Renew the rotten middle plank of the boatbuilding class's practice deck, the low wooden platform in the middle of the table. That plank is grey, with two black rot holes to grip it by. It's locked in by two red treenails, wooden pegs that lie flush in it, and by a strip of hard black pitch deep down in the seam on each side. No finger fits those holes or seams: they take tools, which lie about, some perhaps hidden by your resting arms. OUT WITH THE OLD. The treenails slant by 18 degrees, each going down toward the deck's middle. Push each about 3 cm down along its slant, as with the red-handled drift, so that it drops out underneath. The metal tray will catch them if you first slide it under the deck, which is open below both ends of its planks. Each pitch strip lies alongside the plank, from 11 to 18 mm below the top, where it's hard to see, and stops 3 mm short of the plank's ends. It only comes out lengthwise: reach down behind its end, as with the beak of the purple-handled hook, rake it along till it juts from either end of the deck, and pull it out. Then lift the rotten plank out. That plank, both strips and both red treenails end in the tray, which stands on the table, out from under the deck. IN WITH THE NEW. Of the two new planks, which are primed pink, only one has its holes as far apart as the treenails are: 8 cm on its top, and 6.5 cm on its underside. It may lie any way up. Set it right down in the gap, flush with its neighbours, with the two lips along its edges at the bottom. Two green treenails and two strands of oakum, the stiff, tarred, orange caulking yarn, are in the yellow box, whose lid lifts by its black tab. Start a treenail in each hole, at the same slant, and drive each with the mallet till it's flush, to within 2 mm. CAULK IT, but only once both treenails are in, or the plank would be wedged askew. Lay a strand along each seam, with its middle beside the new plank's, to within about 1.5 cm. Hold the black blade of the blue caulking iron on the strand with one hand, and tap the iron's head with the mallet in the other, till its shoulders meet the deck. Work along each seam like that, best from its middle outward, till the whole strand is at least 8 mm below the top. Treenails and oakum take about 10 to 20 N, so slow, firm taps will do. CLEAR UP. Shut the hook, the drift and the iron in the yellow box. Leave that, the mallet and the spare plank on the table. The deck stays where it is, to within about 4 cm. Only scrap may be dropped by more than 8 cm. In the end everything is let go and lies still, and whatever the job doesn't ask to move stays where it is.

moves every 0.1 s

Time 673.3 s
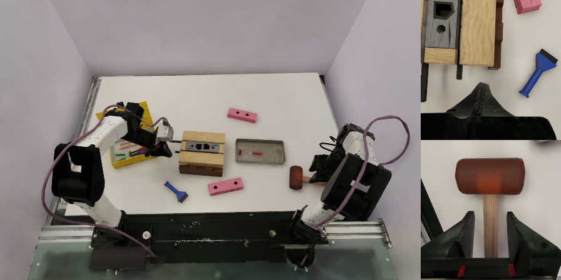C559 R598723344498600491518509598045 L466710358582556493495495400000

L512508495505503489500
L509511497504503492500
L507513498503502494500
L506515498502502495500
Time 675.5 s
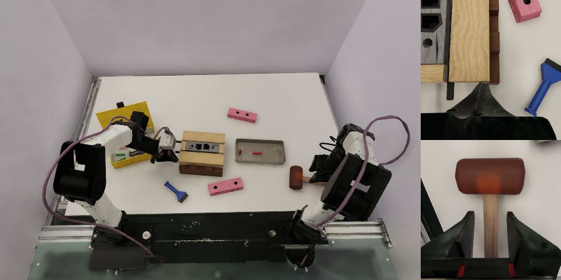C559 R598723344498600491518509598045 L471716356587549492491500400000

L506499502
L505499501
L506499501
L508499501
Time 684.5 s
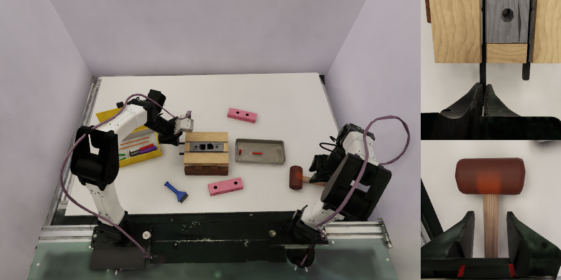C559 R598723344498600491518509598045 L470719376563578500500500400006

L479499501
L477499500
L477499500
L477499500
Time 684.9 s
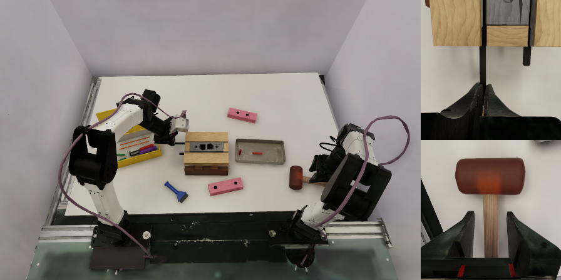C559 R598723344498600491518509598045 L466719376563578500501499400006

L477499500
L477499500
L481499500
L486499500
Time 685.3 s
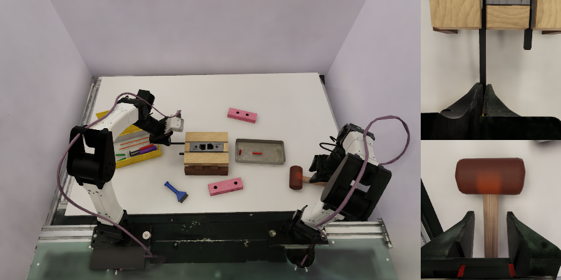C559 R598723344498600491518509598045 L462719376563578500501499400006

L490499500
L491499500
L491499501
L491499501
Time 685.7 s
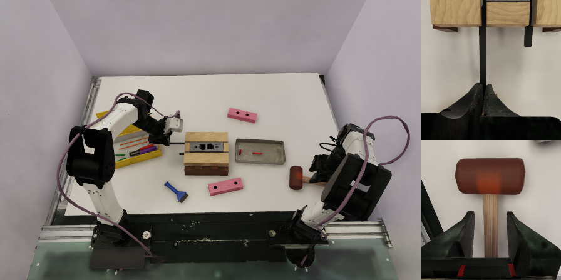C559 R598723344498600491518509598045 L461719376563578500500499400006

L492499500
L495499500
L497499499
L498499500
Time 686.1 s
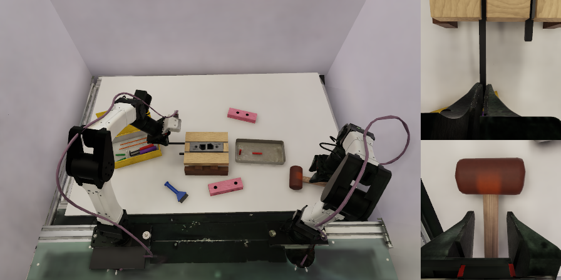C559 R598723344498600491518509598045 L460719376563577500500499400006

L498499500
hold
hold
hold
L492499500
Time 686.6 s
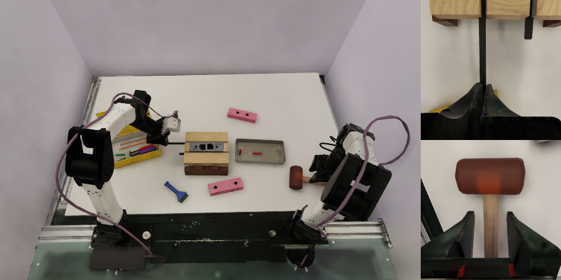C559 R598723344498600491518509598045 L459719376563578500501500400006

L485499500
L478499500
L475499501
L475499500
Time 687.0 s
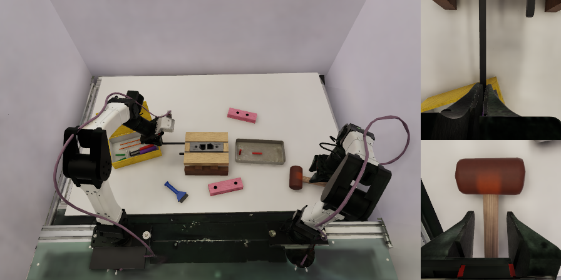C559 R598723344498600491518509598045 L452719376563578501502500400006

L477499501
L486499500
L495498499
L502498500
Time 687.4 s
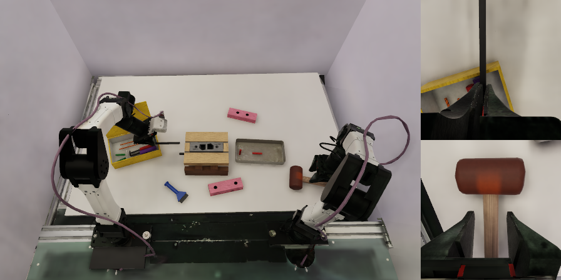C559 R598723344498600491518509598045 L447719376562578502502501400006

L503498500
L497478501499500497494
L491457501500499496494
L501434503502497494494
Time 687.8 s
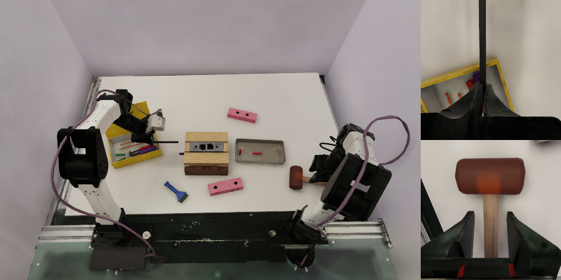C559 R598723344498600491518509598045 L445714377562578502503501400006

L515419502503497492494
L548429497503497491494
L572444494502496490494
L592470492500496490494
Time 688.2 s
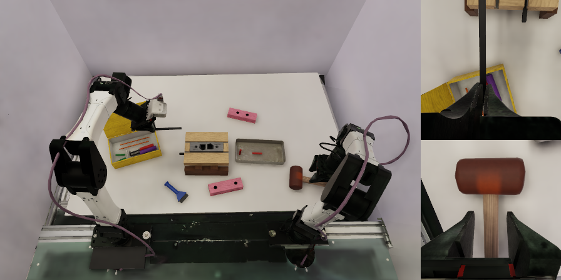C559 R598723344498600491518509598045 L455695377564576508504508400006

L597485498501495490494
L593499506502493492494
L589507511503491493494
L589511515504491495494
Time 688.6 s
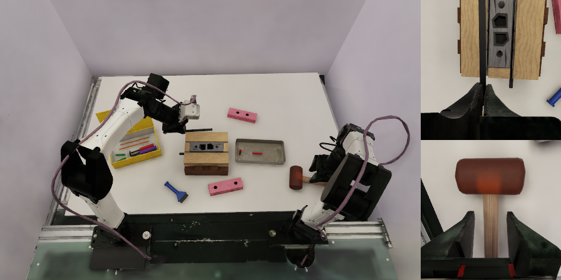C559 R598723344498600491518509598045 L483693374568573509503510401006

L589516517505490496494
L590522518504491497494
L591521519505491497494
L592514520507491496494
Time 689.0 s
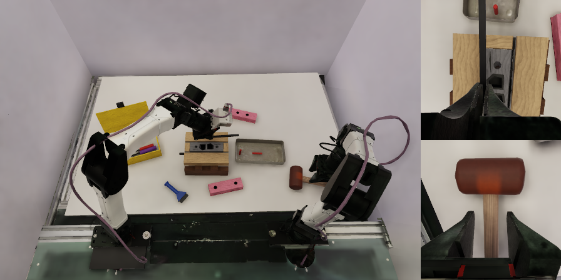C559 R598723344498600491518509598045 L507703374566574511506510401006

L595508522510491495494
L595508520510492496494
L594512518509493497494
L578523515507494503494
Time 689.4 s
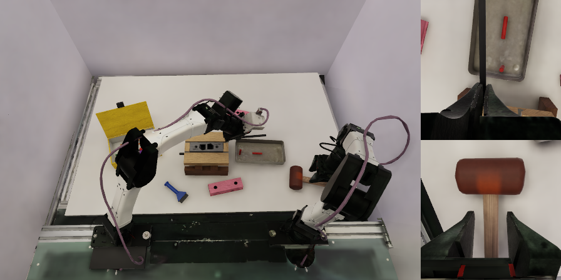C559 R598723344498600491518509598045 L534708378565574518508517402006

L559533512506496509494
L530540508503497513494
L508544505501498515494
L498541502501498511494
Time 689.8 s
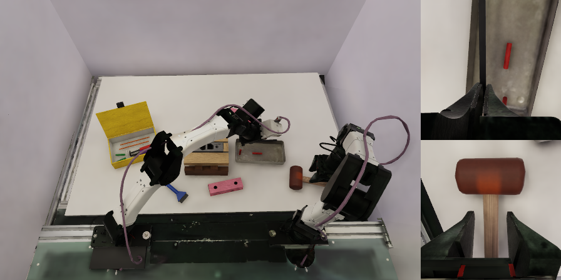C559 R598723344498600491518509598045 L544720379555581519507519402006

L500535501502499506494
L506525503503499501494
L508524503
L510517503503500498494
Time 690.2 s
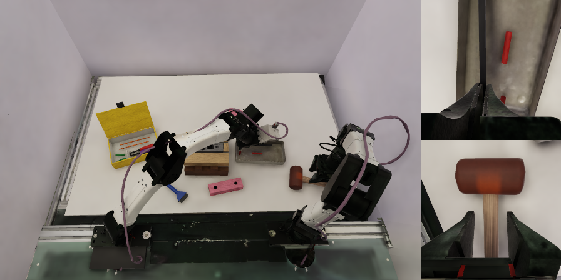C559 R598723344498600491518509598045 L541727379551584520507519402006

L512513503503500498494
L511510503503500498494
L511509502502501498494
L511509502502501498494
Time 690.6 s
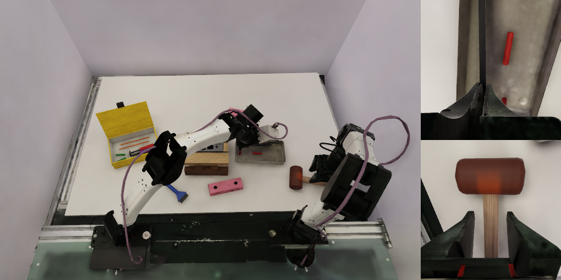C559 R598723344498600491518509598045 L541727380551584521507520402006

L511510502
L510509501502501498514
L508504500501500498512
L506498500501500498511
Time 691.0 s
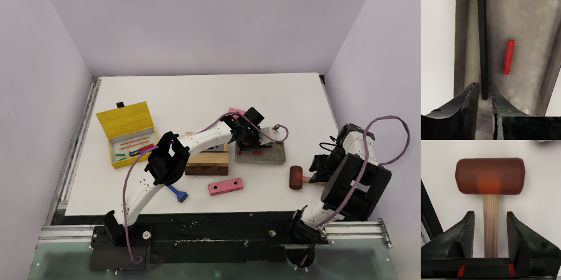C559 R598723344498600491518509598045 L544730380552583521507521402017

L503497500
L500498500
hold
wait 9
L497486502
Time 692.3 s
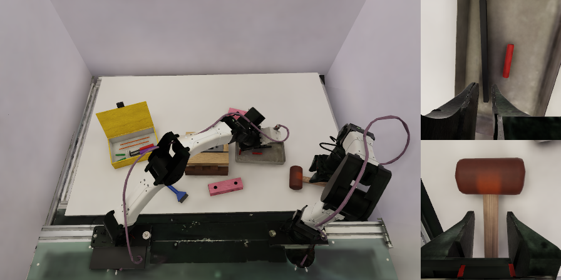C559 R598723344498600491518509598045 L544730380553582521507521402018

L495473504
L483458501499500499500
L476442499498501497500
L456436494496503495500
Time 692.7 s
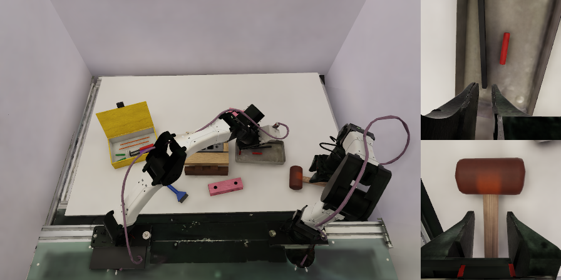C559 R598723344498600491518509598045 L540724378551584519507518402018

L442432491494504493500
L432437488492506493500
L433443486491508493500
L433455482490509493500
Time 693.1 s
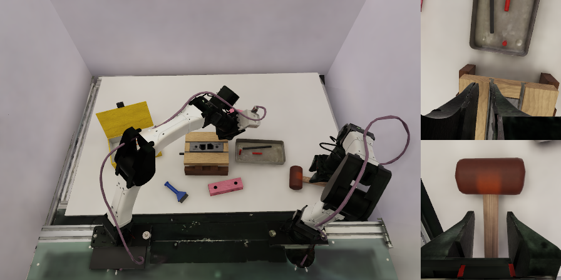C559 R598723344498600491518509598045 L520704377556582515508513401018

L431467476489510494500
L427481472489510495500
L426489472491509494500
L430505474493508494505
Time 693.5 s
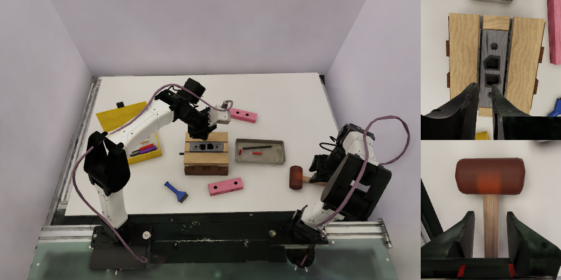C559 R598723344498600491518509598045 L496699372558581507507503400018

L436518475495507495505
L449524480497507495505
L459526484499507495500
L476522492502507493500
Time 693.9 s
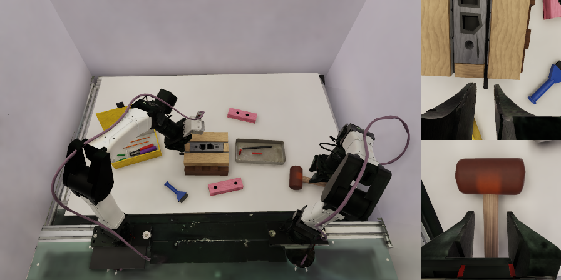C559 R598723344498600491518509598045 L476709365558582501506497400023

L486519496503506493500
L498509500504506493500
L504500502504505493500
L506494503504504494500
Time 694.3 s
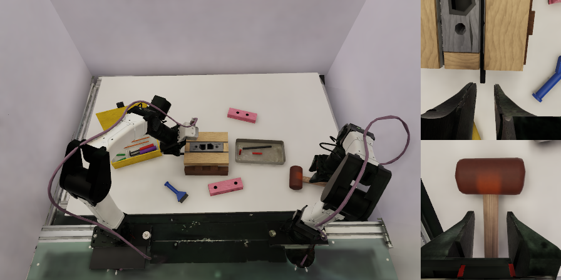C559 R598723344498600491518509598045 L473714364559581501504498400023

L505494501502503494500
L504494499501503495500
L503495498500503495500
L503495498500502496500
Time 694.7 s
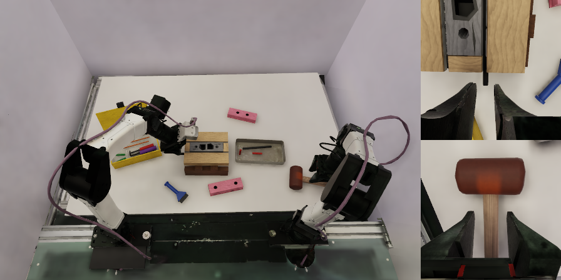C559 R598723344498600491518509598045 L474713365561579501502500400023

L502497498500501497500
L501498498
hold
hold
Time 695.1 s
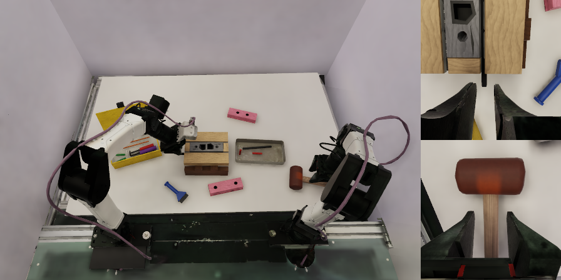C559 R598723344498600491518509598045 L475712364563578500501500400023

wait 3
L497508500
L496515500
L498518499499501501500
L502516500
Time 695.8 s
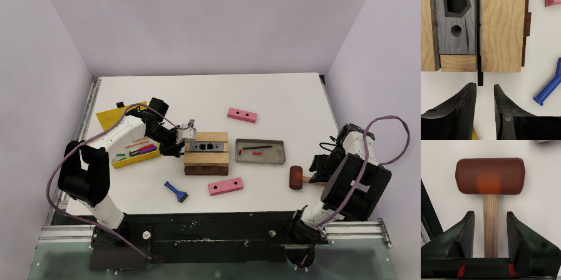C559 R598723344498600491518509598045 L474715363563578500501499400023

L505513502
L505515502
L504514500
L503512500
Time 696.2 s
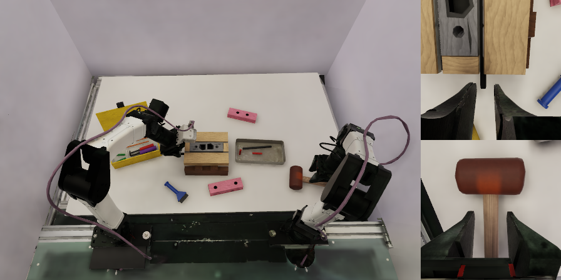C559 R598723344498600491518509598045 L474716364563577501501501400023

L503510499
L503509499
L503509498
L503509498
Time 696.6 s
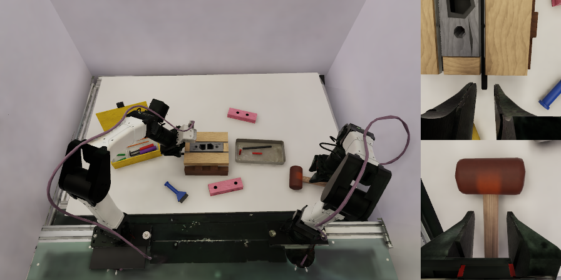C559 R598723344498600491518509598045 L474717365563577501501501400023

L502508498498501501476
L501506499499501501476
L501502499500501500486
L501501500501501500495
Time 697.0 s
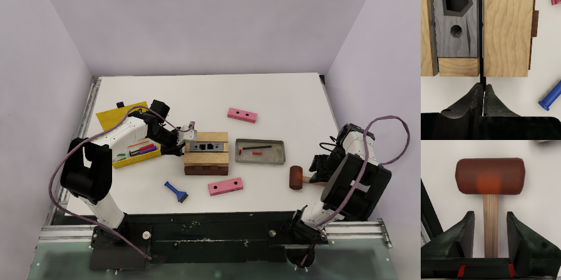C559 R598723344498600491518509598045 L474718364563578500501499400006

L501501500501500500495
L501501500501500500495
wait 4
L496501501
L491501502
L488501502
L486501501
L484501500
L480501500
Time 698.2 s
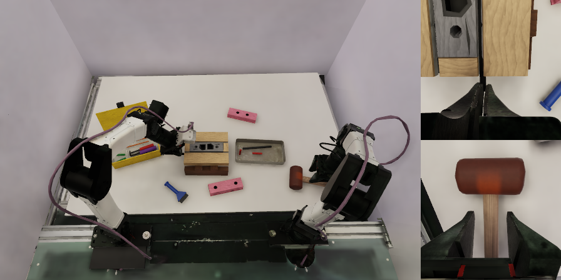C559 R598723344498600491518509598045 L474718364565576499499500400006

L477501500500498503495
L474501500499498504495
L471501501500497505495
L468501501500497505495
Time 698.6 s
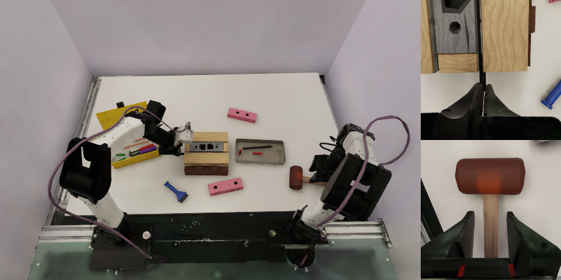C559 R598723344498600491518509598045 L473718364567574498498500400006

L468501501500497506495
L467501501500496507495
L469501501500496507495
L472501501500496507495
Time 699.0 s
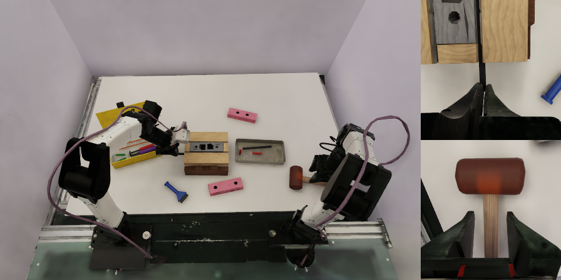C559 R598723344498600491518509598045 L470718364568573498497500400006

L474501501500496507495
L475501501500496508495
L476501501500496508495
L476501501500496508495
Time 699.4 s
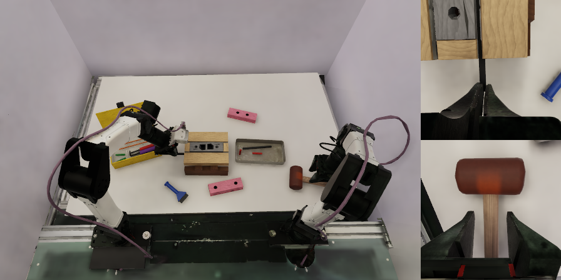C559 R598723344498600491518509598045 L469718364568574498498500400006

L479500501500496507495
L487501500500497506495
L496501500501499504494
hold
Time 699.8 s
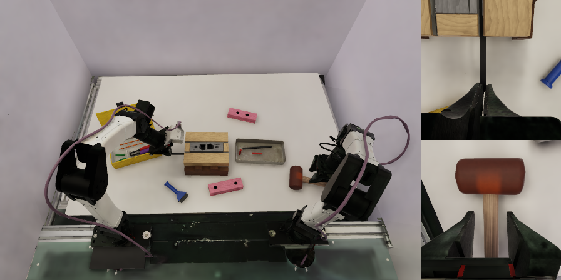C559 R598723344498600491518509598045 L464718364564577500501500400006

L502501501
L502501501
L502501500
hold
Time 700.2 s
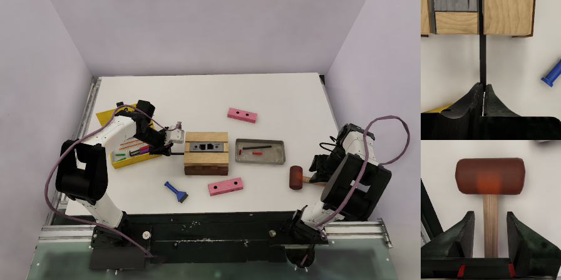C559 R598723344498600491518509598045 L463718364563577500501500400006

hold
L495500501
L490500501
L485500500
L481500500
L478500500
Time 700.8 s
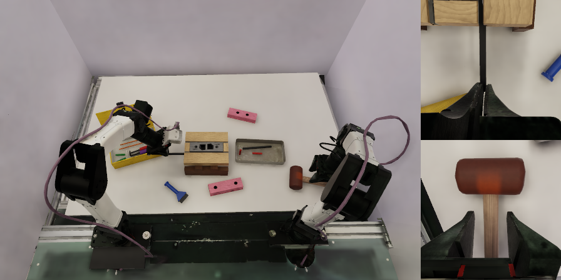C559 R598723344498600491518509598045 L461718364562578500501500400006

L479500500
L478500500
L477499501
L478499501
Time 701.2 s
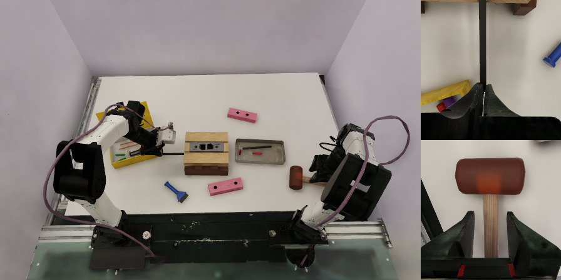C559 R598723344498600491518509598045 L454719364561579501502499400006

L479498501
L482498501500502497495
L485497502500502496495
L488496503501502495495
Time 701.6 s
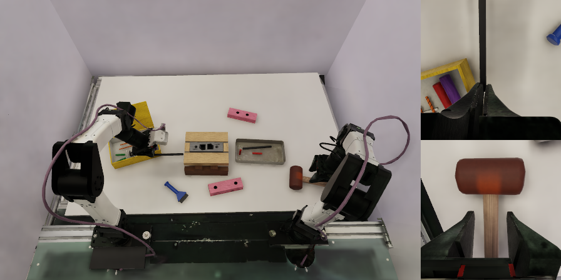C559 R598723344498600491518509598045 L446720364558582501503499400006

L490494503500502493495
L497493503501503492495
L503492503501503492495
L508491505501503492495
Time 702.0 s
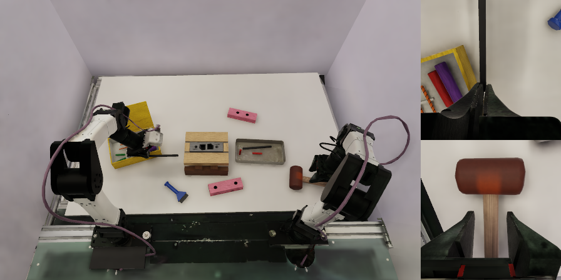C559 R598723344498600491518509598045 L442721363557582500502499400006

L510490505501502492495
L503471502501499491495
L496451499501497490494
L495427495502494489495
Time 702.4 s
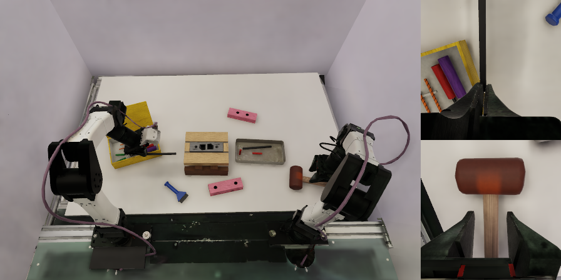C559 R598723344498600491518509598045 L439716364557582501504499400006

L499410488503493487495
L528409481504494485495
L553417477503496483494
L580442478501498483494
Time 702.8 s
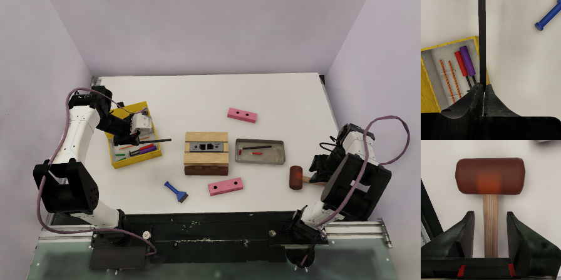C559 R598723344498600491518509598045 L442693361559580511509507401006

L596461483501500483495
L601479492502499483495
L599491501503498484494
L596502506503497486494
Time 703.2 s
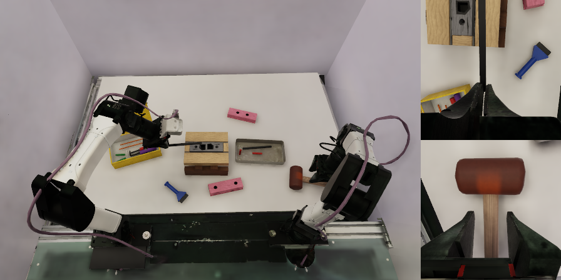C559 R598723344498600491518509598045 L470688356565575509504508400006

L594506511505497487494
L594510514505498488494
L595513515505499489494
L596513516506500490494
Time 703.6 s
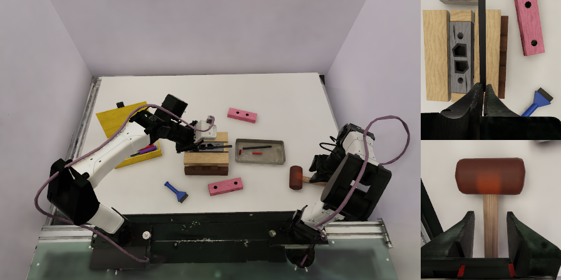C559 R598723344498600491518509598045 L495695356568573509502511401006

L597511515507501490494
L598506517509502489494
L601500519510503488494
L599502520510505490494
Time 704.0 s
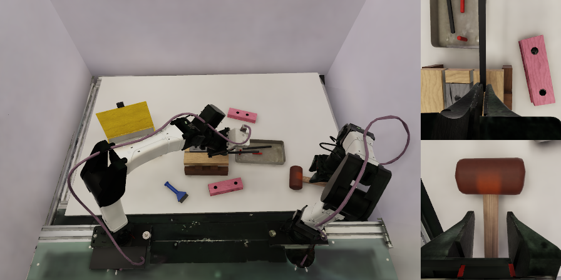C559 R598723344498600491518509598045 L521705359567573510499515401006

L597508519509507493494
L576519522507510501494
L554529524506512509494
L526534522503512513494
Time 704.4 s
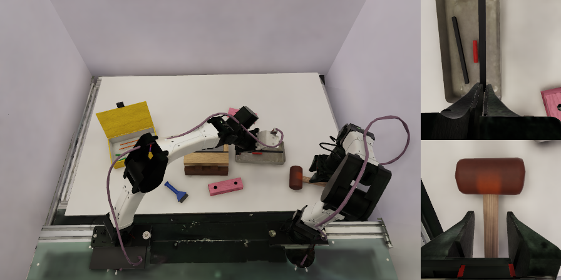C559 R598723344498600491518509598045 L543714367564576510491521403006

L508538517502512514495
L499534506500509509494
L499529502499507504494
L502519502500505499494
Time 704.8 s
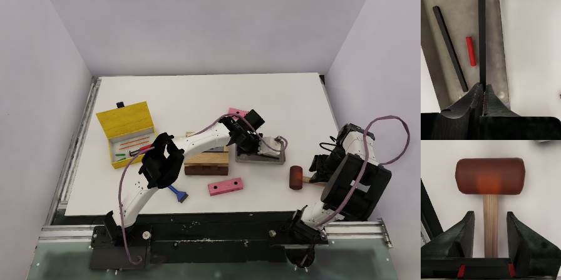C559 R598723344498600491518509598045 L542726369553584507482520404006

L505515502500504496494
L506513502499503496494
L508508502499503495494
L510502504500503494494
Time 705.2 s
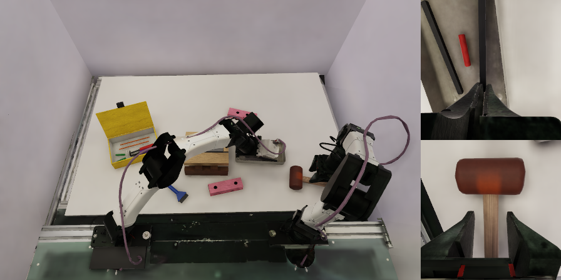C559 R598723344498600491518509598045 L542729369552585507481519404006

L509500504500503494494
L509500503499502494494
L508501502499502495494
L507502501499502495514
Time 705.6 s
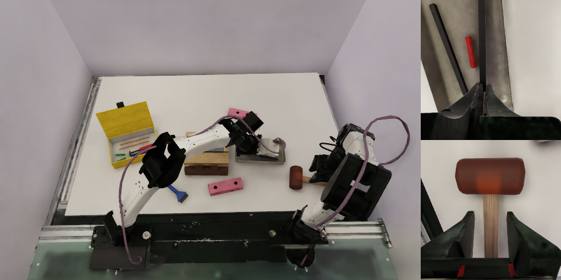C559 R598723344498600491518509598045 L542728370554584508481521404006

L506502498498503497513
L504503496498503498511
L503501496
L502498498
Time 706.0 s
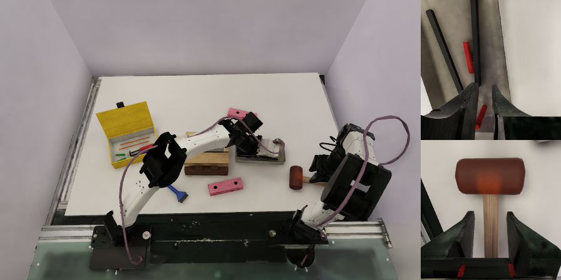C559 R598723344498600491518509598045 L544730370556583505479520404018

L501497499
L501497500
L500497500
L500497500
L500497501
L500498501
L500498501
L500498500
L500498500
L500498501
L500498501
L500498500
L500498501
L500498501
L501483499
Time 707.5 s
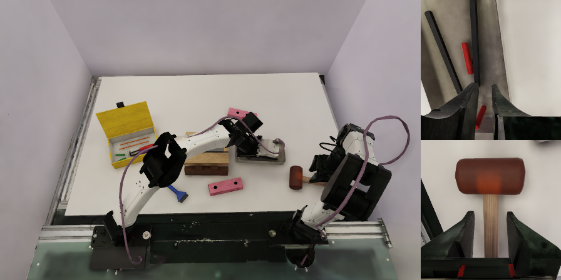C559 R598723344498600491518509598045 L544730369556583504479519404018

L502469496
L493457495499489498500
L482452493498478497500
L468453491496465496500
